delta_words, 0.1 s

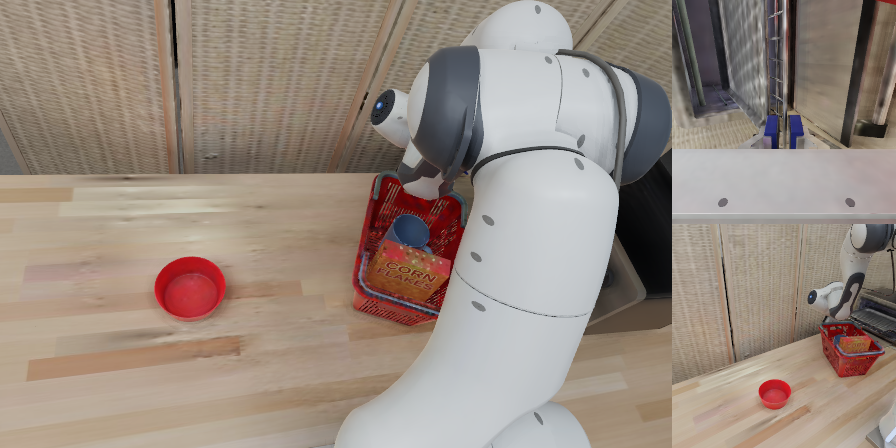R 467 677 665, 86 50 13, -49 87 -8, 9. Camera 806, 20 81 55, 97 -24 0

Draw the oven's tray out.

R right 1 up 1 near 1 tipaway 0 open 32
